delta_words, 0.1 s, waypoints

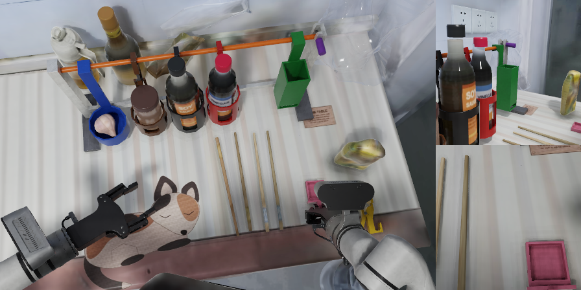R 230 877 138, -2 91 42, 100 0 6, 9. L -150 736 131, 78 26 56, 59 -5 -80, 54. Camera 892, 0 95 31, 100 0 0

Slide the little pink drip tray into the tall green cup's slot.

R up 10 tipaway 0 close 9 L left 1 down 1 tipaway 0 open 1
